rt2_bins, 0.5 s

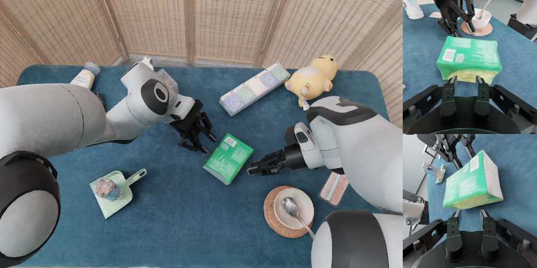R 454 -173 60, -17 79 -59, 63 -38 -68, 38. L 522 -20 60, -35 -67 -66, -90 44 2, 38. Camera 246 -8 838, 37 1 -93, 7 -100 1

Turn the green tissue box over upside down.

0 120 113 176 121 153 108 0 136 142 177 141 148 150 0
